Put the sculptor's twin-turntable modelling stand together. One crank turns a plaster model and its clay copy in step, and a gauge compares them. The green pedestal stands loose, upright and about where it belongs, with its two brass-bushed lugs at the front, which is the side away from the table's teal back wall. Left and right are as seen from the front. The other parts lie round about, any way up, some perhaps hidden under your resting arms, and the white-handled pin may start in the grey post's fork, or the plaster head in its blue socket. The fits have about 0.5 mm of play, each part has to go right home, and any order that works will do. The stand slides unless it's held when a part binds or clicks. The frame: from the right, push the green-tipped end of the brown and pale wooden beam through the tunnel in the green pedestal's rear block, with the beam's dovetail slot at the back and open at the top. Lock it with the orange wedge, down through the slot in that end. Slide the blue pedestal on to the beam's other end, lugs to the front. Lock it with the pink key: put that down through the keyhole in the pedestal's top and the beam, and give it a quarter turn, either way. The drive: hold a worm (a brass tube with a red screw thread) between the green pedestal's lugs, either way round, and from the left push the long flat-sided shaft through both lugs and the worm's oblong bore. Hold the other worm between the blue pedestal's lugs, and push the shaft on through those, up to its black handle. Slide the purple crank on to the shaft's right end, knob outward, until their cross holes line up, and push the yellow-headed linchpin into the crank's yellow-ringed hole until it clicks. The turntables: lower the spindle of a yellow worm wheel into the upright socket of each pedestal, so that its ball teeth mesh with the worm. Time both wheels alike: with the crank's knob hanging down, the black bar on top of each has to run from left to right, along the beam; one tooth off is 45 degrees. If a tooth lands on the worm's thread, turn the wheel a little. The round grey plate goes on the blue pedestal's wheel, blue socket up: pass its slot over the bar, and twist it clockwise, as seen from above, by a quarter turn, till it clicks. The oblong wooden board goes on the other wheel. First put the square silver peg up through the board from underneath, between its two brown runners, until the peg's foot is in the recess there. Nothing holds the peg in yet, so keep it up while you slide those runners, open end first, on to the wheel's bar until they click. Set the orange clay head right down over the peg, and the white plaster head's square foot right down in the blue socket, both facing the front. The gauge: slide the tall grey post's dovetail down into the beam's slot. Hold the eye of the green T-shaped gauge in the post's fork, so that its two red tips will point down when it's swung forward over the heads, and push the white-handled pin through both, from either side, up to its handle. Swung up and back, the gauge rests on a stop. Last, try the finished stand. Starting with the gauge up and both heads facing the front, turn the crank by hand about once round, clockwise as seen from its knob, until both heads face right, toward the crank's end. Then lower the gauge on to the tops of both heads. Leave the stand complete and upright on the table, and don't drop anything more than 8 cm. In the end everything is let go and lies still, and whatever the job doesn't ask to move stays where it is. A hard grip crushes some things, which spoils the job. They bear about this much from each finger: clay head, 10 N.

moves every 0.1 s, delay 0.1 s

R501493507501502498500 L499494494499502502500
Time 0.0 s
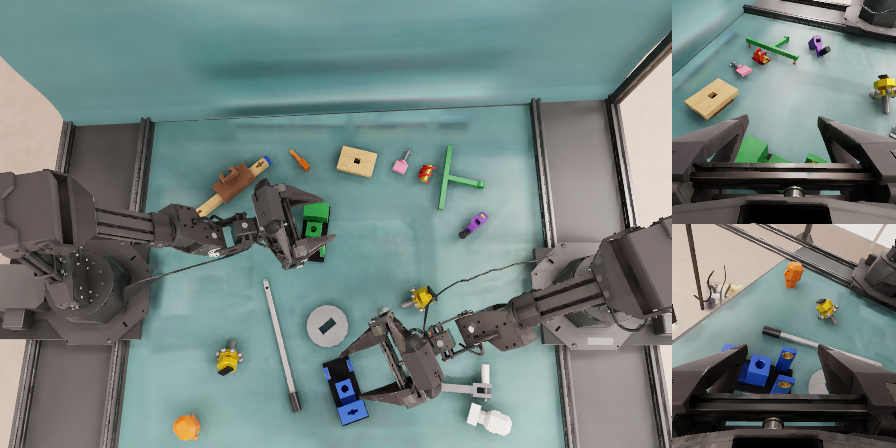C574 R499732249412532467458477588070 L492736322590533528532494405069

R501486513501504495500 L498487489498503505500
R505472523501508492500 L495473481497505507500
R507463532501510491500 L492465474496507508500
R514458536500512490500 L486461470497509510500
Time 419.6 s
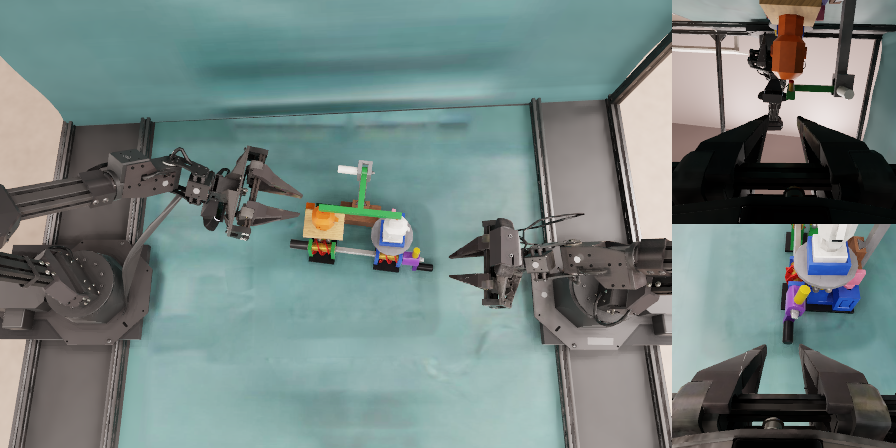C574 R546742298421561506508500600031 L479712319595527484515506599027

L497497503
L498497504
L498497504
L498497504
L499497503
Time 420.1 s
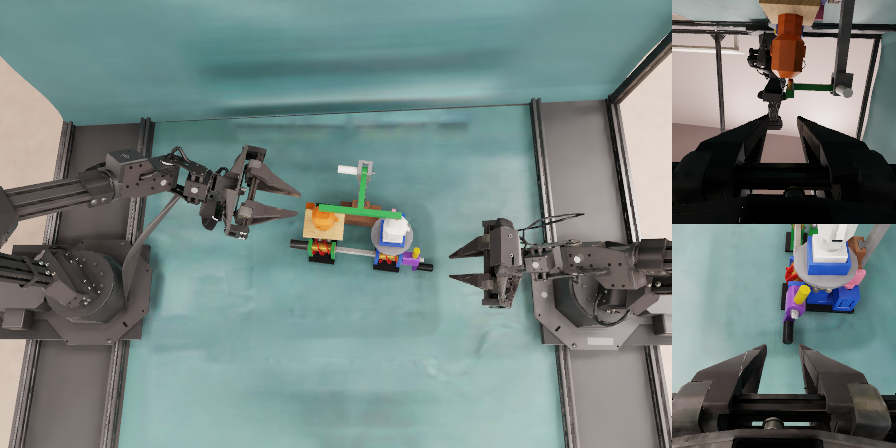C574 R546742298421561506508500600031 L479711319595527484515506599027

L500499502
hold
hold
hold
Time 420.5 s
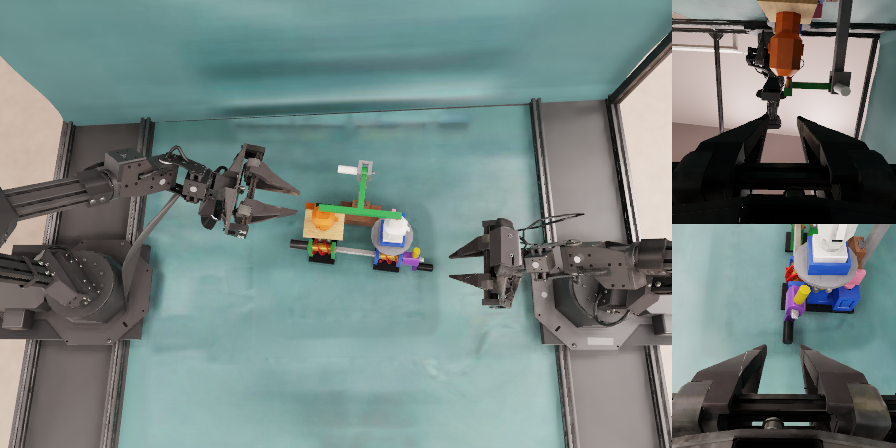C574 R546742298421561506508500600031 L479711319595527484514506599027

hold
hold
hold
hold
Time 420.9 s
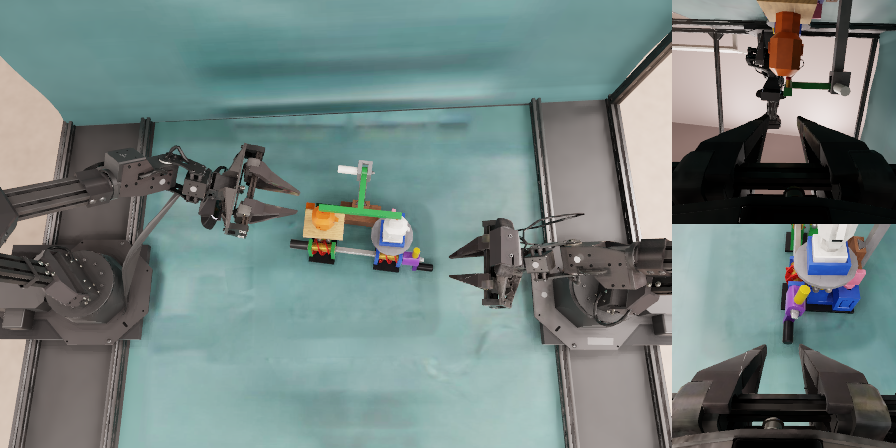C574 R546742298421561506508500600031 L479711319595527485514506599027

hold
hold
hold
hold
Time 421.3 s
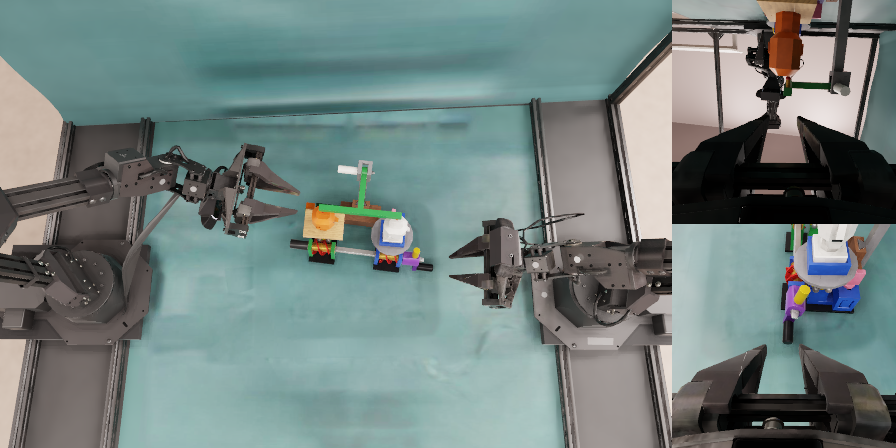C574 R546742298421561506508500600031 L479711319595527485514506599027

hold
hold
hold
hold
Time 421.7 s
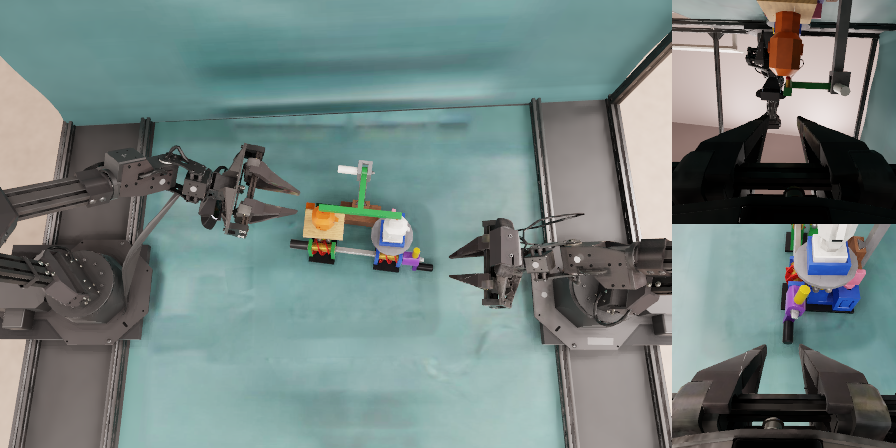C574 R546742298421561506508500600031 L479711320595527485514506599027

done
